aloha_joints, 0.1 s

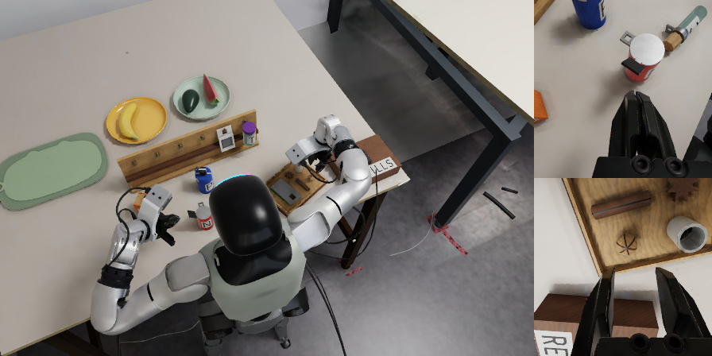R joints -47 -73 50 33 4 -17 85, 266 -302 59, -3 15 -99, 99 15 -1, 31. L joints 3 69 19 -44 -53 62 -44, 217 125 123, 36 -65 -67, -87 -49 1, 0. Camera -331 101 1104, 49 -21 -84, -38 -93 1
[0.061, 1.208, 0.336, -0.775, -0.923, 1.079, -0.760, 0.00, -0.829, -1.268, 0.865, 0.568, 0.077, -0.305, 1.478, 0.38]

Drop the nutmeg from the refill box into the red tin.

[0.061, 1.208, 0.336, -0.775, -0.923, 1.079, -0.760, 0.00, -0.793, -1.269, 0.870, 0.522, 0.069, -0.266, 1.439, 0.37]
